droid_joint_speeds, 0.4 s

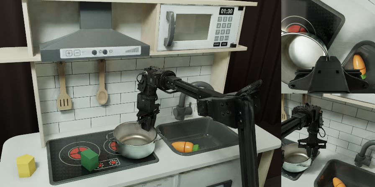R joints 4 19 -15 0 85 -22, 376 22 56, 3 0 -100, 43 -90 1, 7. Camera -181 327 416, 83 -41 -38, -43 -90 4

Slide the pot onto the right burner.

[0.15, 0.14, -0.22, 0.01, 0.08, 0.14, 1.00]
